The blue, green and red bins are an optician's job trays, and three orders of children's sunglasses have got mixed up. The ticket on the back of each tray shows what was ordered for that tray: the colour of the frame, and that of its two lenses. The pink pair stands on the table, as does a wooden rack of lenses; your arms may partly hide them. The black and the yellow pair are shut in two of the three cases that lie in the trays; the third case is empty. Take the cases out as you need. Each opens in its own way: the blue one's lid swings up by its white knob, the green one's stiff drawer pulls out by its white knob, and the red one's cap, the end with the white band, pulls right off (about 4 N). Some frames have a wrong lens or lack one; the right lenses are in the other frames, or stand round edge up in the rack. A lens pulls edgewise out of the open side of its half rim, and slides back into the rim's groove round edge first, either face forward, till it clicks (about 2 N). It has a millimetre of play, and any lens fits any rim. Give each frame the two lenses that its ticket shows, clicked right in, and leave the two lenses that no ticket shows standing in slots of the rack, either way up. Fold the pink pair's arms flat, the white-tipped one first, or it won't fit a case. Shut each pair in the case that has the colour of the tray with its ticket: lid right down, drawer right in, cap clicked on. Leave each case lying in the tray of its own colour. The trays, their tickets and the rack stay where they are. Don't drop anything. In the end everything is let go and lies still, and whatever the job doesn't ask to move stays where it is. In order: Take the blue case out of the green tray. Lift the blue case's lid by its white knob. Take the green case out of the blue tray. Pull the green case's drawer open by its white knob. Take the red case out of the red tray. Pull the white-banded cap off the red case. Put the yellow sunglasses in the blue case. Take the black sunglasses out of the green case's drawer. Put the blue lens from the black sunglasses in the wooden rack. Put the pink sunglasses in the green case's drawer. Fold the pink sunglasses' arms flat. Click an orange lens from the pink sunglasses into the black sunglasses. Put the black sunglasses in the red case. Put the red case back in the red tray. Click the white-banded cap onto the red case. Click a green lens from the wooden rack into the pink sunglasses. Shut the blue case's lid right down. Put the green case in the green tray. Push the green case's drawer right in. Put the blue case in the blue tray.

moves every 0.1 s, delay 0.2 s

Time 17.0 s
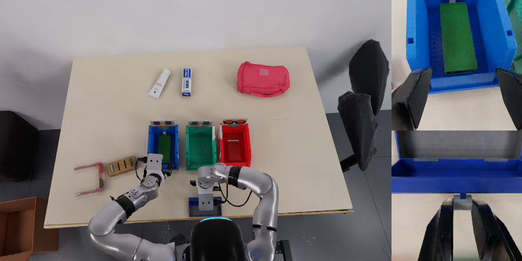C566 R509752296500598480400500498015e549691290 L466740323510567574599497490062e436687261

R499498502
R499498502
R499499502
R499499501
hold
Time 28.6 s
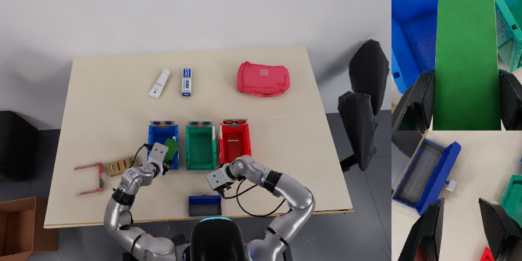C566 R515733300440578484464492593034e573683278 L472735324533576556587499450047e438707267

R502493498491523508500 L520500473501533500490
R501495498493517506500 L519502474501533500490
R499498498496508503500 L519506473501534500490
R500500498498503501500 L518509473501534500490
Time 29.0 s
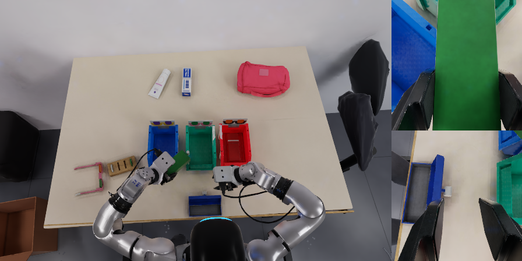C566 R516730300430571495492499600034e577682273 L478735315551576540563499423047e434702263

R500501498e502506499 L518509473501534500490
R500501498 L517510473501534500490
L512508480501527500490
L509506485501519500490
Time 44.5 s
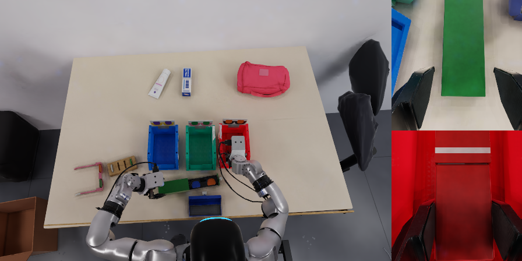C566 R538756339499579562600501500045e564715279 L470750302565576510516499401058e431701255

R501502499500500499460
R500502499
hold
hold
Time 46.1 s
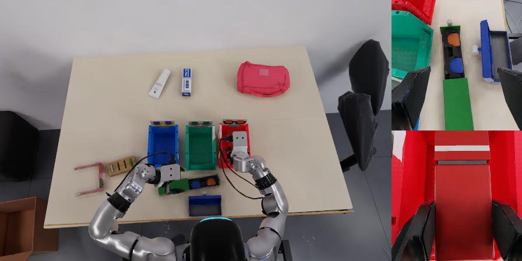C566 R539743337501577564600498500045e565713279 L491726303577564504505500400065e434698263

R482480480508475502490e513503487 L503499500
R478486479504470502490e510500491
R479488480502468501490
R483490480501468500490
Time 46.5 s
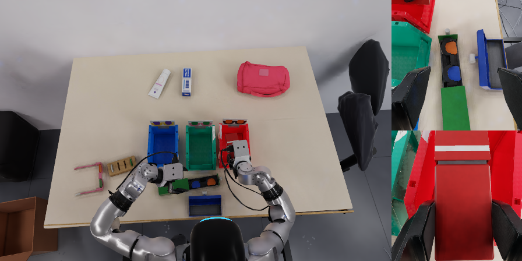C566 R536739330486571569598500520045e570716274 L492724303578563503504499400065e434698264

R483492479500468499490
R483493479500469499490
R483492479500469499490
R483492480501469499490e514475498
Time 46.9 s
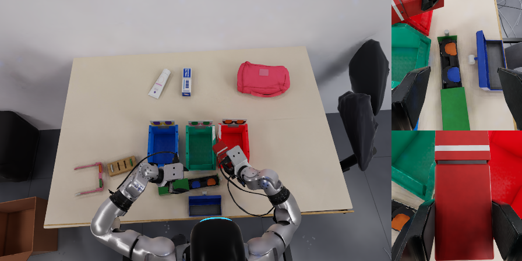C566 R529737322460571557582501557045e574713272 L493724303578562502504499400065e434698264

R483493480500468499490e512474498
R481493479500468500490
R479494478500467500490
R482494479500468500490
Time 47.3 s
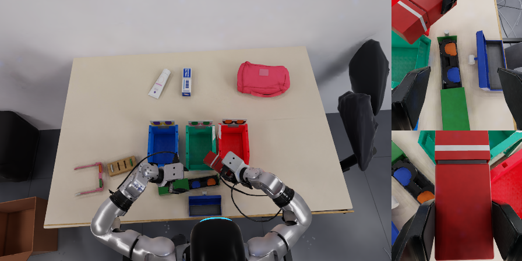C566 R523735313440573534550501586045e578705272 L493724303578562502503499400065e434698265

R483494479500468500490
R485495479500469500490
R489496485501476500490
R493496491501483500490
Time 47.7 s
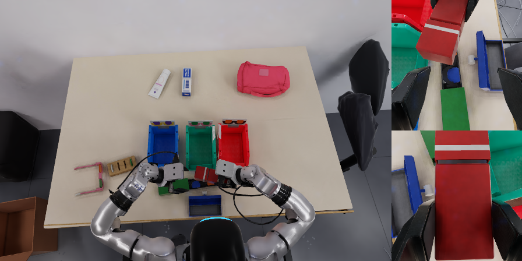C566 R518734305432573510517502599045e578701273 L493724303578562502503499400065e434698265

R495496497501491500490
R498495501501497500490
R499495503
R500495503
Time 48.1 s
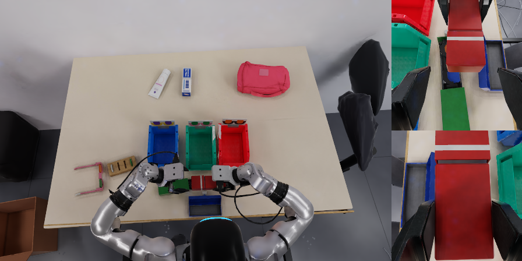C566 R515733301432574496497502600045e577700275 L493724303578562502503499400065e434698265

R500496504
R500496504
R500496503
R499496502
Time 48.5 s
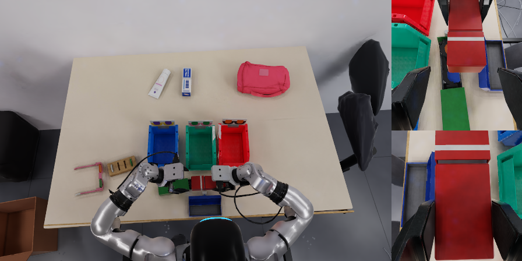C566 R515733301433574496497503600045e576699275 L493724303578562502503499400065e434698265

R499497501
hold
hold
hold
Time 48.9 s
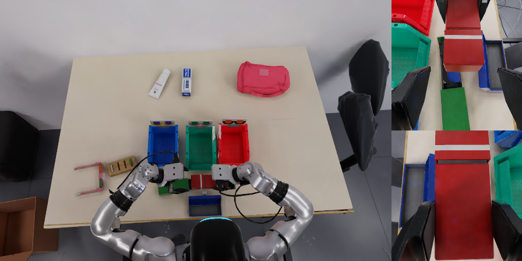C566 R515732302432573497497501600045e576699275 L493724303578562502503499400065e435699265

hold
L506507500501500499491
L512513500501500499491
L511512500500500500495
L510510499
L509510500
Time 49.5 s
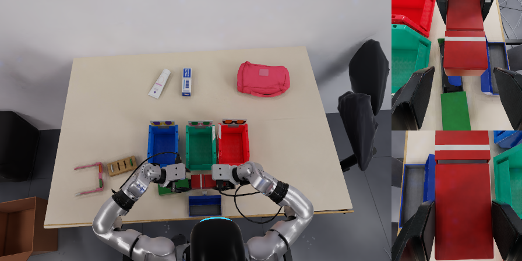C566 R515732302432573497497501600045e576699275 L496727303579561502503499400057e435700266

L510509499
L507506500
L506505499
L506505499
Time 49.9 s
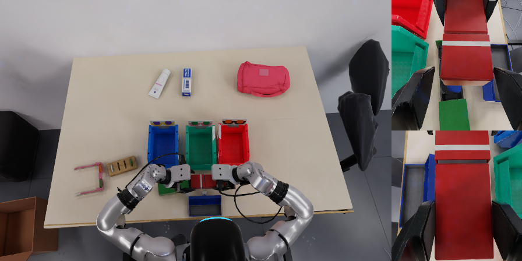C566 R515732302432573497497501600045e576699275 L499730303579562502504498400057e437703268

L506505499
L507505499
L507505500
L505504499501500500460
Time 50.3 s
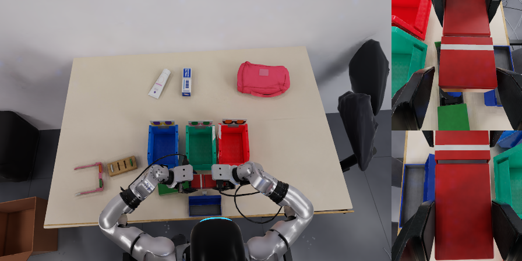C566 R515732302432573497497501600045e576699275 L501731303578562502504498400057e438704268

L502502499501500500460
L500501499501500500460
L500501499500500500460
L500501499500500500460
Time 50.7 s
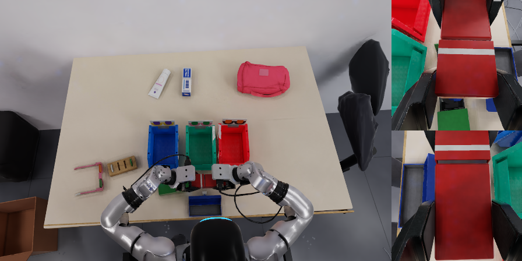C566 R515732302432574498498501600045e576699275 L502732303579562503504499400045e438705269

hold
hold
hold
hold
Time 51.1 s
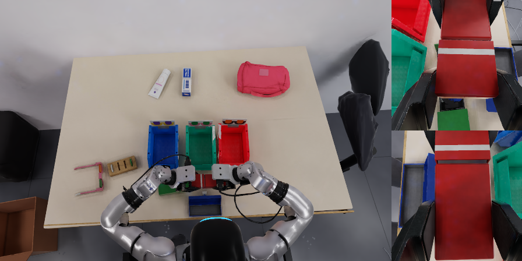C566 R515733302432574498498502600045e577699275 L502732303579562503504499400045e438704269

R502500500 L497500499500500504490
R503500500 L495499499500500508490
R505500500 L492499500499500510490
R507502500 L490500500499499511490
R509502501 L487501501499499508490
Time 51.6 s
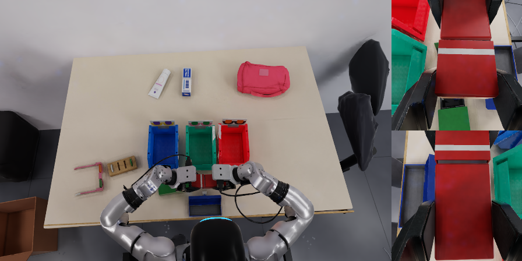C566 R515732302431573497496501600045e577699274 L502732303575566502503500400045e438703270

R509501501 L487500500500500504490
R509502501 L488499501
R508502502 L490498502
R507501502 L491497503
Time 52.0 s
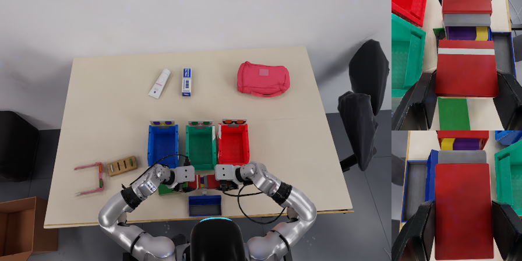C566 R518732302432573496497502600045e578699273 L497732302570572502503499400045e437700269

R507501502 L491497502
R507502501 L491497502
R506502501 L493497503
R505502501 L496497503
